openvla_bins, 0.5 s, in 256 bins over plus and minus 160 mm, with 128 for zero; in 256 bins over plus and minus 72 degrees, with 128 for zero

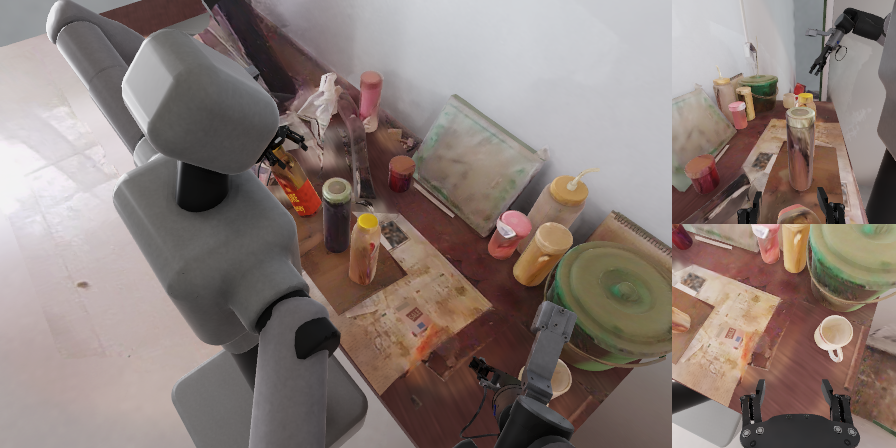R 274 248 704, 25 9 96, 86 44 -26, 70. L -106 -168 1044, 73 67 -11, -65 64 -42, 70. Camera 937, 0 -59 -81

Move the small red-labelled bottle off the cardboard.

128 128 128 128 128 128 255 112 122 142 130 122 127 255
